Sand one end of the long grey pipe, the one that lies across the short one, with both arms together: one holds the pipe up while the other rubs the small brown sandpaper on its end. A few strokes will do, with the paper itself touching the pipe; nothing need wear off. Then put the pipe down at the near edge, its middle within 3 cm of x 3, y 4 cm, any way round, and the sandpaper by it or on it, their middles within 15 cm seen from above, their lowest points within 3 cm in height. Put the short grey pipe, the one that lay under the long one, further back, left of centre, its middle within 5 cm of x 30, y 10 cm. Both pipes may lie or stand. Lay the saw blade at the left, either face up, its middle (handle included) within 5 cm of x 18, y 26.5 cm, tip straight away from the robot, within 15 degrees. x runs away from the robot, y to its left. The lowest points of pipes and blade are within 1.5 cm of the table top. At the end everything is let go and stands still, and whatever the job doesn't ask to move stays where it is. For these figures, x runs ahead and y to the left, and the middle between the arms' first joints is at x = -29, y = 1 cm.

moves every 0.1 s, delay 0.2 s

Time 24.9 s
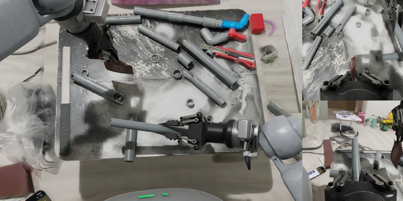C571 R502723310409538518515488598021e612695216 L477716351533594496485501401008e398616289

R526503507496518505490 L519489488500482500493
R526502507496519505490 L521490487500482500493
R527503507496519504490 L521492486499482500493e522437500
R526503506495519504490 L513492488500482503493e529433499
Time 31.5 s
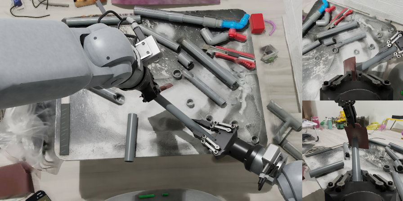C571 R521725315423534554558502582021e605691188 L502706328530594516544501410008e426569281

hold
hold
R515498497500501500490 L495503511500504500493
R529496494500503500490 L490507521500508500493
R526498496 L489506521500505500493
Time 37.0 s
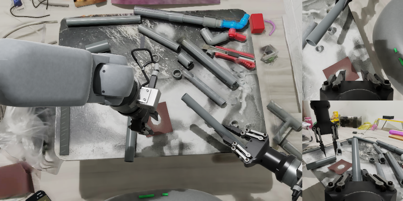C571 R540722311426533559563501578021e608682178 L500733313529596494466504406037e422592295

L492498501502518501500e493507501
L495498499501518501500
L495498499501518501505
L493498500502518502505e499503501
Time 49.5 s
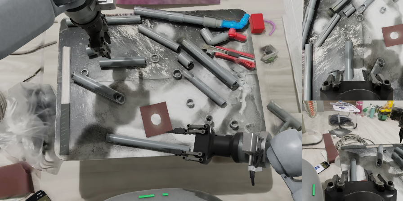C571 R505718301414548519516491598039e615692209 L469722363517599501504501400043e408612295

hold
hold
hold
hold
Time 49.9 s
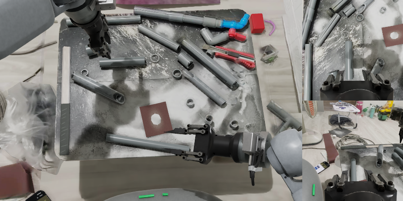C571 R505718301414548519516491598039e615692209 L469722363517599501504501400043e408612295

done
